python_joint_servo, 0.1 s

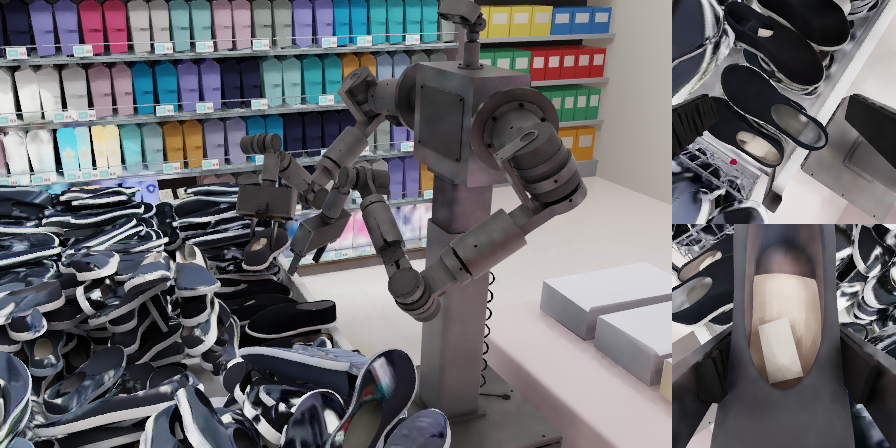R joints 141 -87 -101 -81 21 109 -23, 516 -101 343, 25 40 -88, 84 -54 0, 52. L joints 37 82 -29 -99 -39 98 -29, 444 69 342, 25 -39 -89, -84 -54 0, 96. Camera 943 1675 1068, -32 -88 -34, -94 34 0
right.servo_j([2.456, -1.513, -1.769, -1.416, 0.360, 1.898, -0.410])
right.gripper.move(0.052)
left.servo_j([0.637, 1.435, -0.505, -1.724, -0.685, 1.702, -0.507])
left.gripper.move(0.096)

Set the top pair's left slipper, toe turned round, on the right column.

right.servo_j([2.444, -1.524, -1.766, -1.446, 0.285, 1.894, -0.300])
right.gripper.move(0.011)
left.servo_j([0.663, 1.467, -0.484, -1.760, -0.601, 1.775, -0.658])
